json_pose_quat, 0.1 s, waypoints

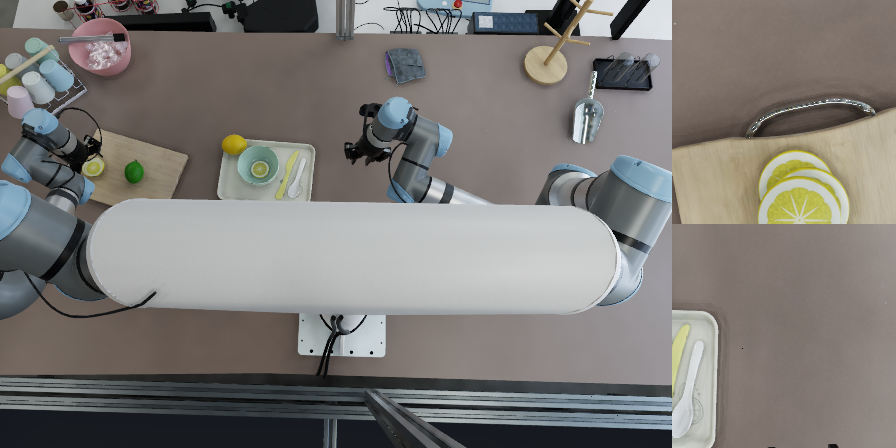R 423 -47 174, 0 22 -98, -1 -98 -22, 40. L 441 815 56, 0 0 -100, 89 -46 -1, 88. Camera -163 19 1561, 27 0 -96, 1 -100 0
{"right": {"position": [0.423, -0.047, 0.174], "rotation": [0.109, -0.994, 0.006, 0.000], "gripper": 0.040}, "left": {"position": [0.441, 0.815, 0.056], "rotation": [0.002, -0.856, -0.517, 0.001], "gripper": 0.088}}

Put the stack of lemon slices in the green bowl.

{"right": {"position": [0.423, -0.046, 0.174], "rotation": [0.107, -0.994, 0.010, -0.002]}, "left": {"position": [0.456, 0.839, 0.028], "rotation": [0.002, -0.812, -0.583, 0.002], "gripper": 0.086}}
